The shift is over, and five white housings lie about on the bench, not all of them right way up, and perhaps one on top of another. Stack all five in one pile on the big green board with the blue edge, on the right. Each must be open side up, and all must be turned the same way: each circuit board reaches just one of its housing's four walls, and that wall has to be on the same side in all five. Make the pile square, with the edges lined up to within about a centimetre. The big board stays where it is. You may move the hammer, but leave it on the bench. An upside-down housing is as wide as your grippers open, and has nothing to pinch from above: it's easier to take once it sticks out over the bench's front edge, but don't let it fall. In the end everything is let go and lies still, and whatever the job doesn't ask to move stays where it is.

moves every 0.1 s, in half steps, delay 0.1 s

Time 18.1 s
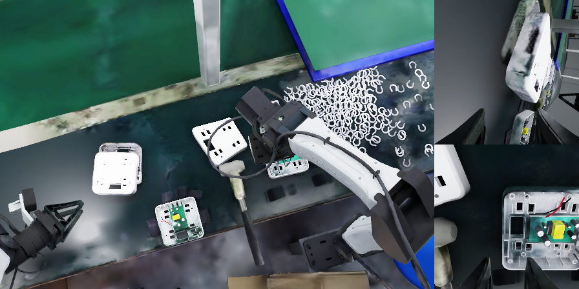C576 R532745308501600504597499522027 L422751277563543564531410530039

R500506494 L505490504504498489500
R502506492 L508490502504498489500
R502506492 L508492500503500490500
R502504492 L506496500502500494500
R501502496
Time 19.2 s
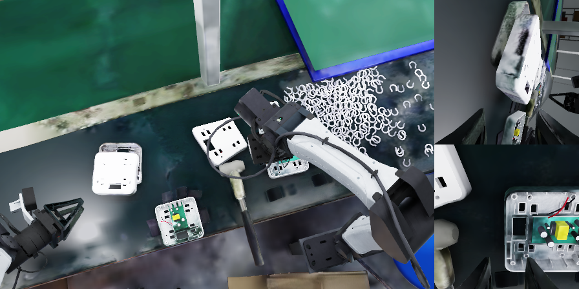C576 R532747308501600503598498521027 L424750278565538566526408528039

R493564510 L533520554
R490556514 L530522553
R487544515505500506500 L517520553503494505500
R486528517506500506500 L499514550504492508500
R489520515506500506500 L492510546503492509500
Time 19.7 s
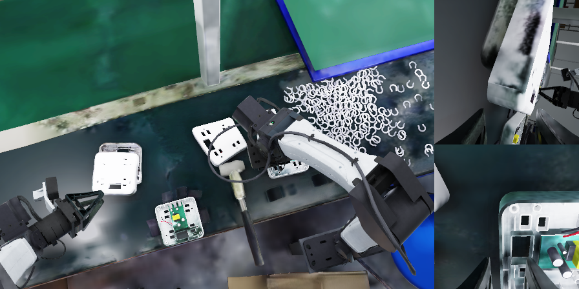C576 R532758307503600501598497522027 L433754285570537561524407529039

R492512512505500504500 L489506534505492512500
R493506510 L487504523503492511500
R495502509 L486504517503494509500
R496500507 L488504513501494509500
R498500506 L488506511501496509500
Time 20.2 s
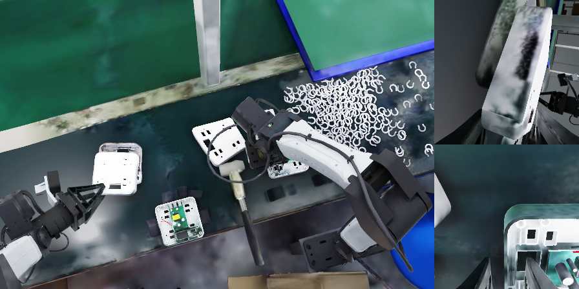C576 R531760308502600502598498522027 L433754288569537563524407528039

R498500506 L489506509501496509500
R498500506 L491504508501496509500
R499500504 L494504506502498507500
L497502503
hold
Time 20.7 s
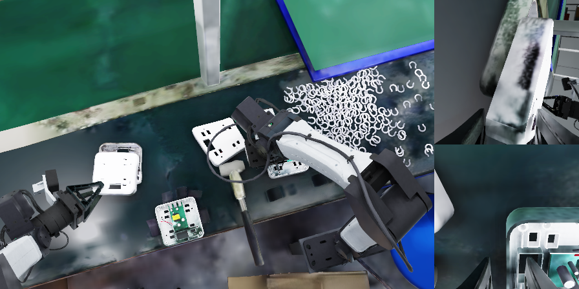C576 R531760308501600503598498522027 L432755289566539564527408528039

hold
hold
R502500501500500500474 L501498498500500500462
R501500503500500500474 L501498498500500500462
R502500501500500500491 L501502498498500499471
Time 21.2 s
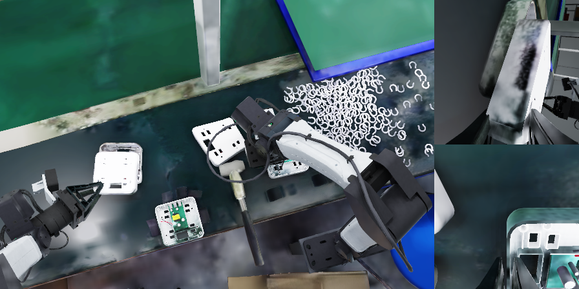C576 R531760309501600503598498521002 L432755289566539565527408527030

R500498500 L501502498498500499471
L501502498498500499472
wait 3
R500468500500498500499
R501440503500494500499
R514418523500472500499 L501476498
R528408544500448500499 L501450498497500501490
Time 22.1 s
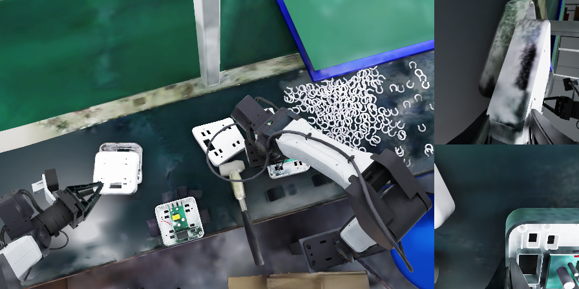C576 R531757309502600502597497523002 L432755289566539564527408527029

R550422561500434500499 L508432500510512530490
R562442565496424499499 L513426506524524558474
R567460567494420498499 L527436508535536578476
R566470571494416498499 L533448508538540587477
R566482579494414500499 L541464510541540590477
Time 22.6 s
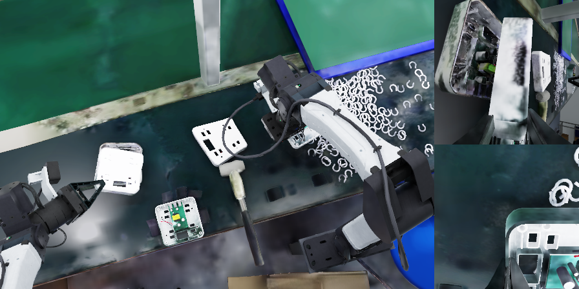C576 R543745326502600503582497557002 L437742289561552560558419510024

R567488581494412500499 L543466517545540591490
R569488588495412503499 L544466526551540593490
R570488593495410503499 L543462536557540593490
R571488595494408505499 L547460544562540592490
R571490595496406505499 L549456551567538590490
